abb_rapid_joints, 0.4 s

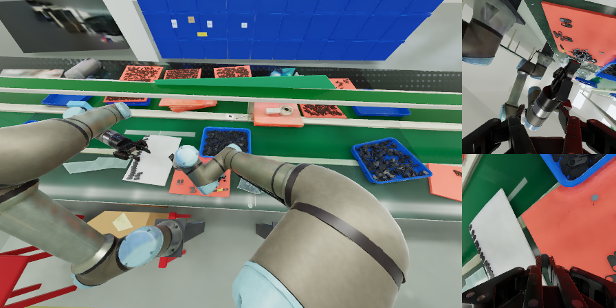R joints 134 -67 112 -163 -80 -98, 343 281 108, 21 44 -87, -52 -71 -48, 13. L joints 114 -55 88 -32 -131 156, 354 415 219, -42 -91 0, 82 -38 -42, 55. Camera 95 -11 773, 44 1 -90, 2 -100 0
T_ROB_R: MoveAbsJ [134.3,-67.2,111.7,-163.1,-79.9,-97.7], vmax, fine, tool0;
T_ROB_R: g_MoveTo 13.4;
T_ROB_L: MoveAbsJ [113.6,-55.2,87.7,-32.3,-131.0,155.9], vmax, fine, tool0;
T_ROB_L: g_MoveTo 55.4;

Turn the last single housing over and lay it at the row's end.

T_ROB_R: MoveAbsJ [130.6,-70.6,126.1,-191.1,-72.2,-92.0], vmax, fine, tool0;
T_ROB_R: g_MoveTo 12.6;
T_ROB_L: g_MoveTo 55.1;
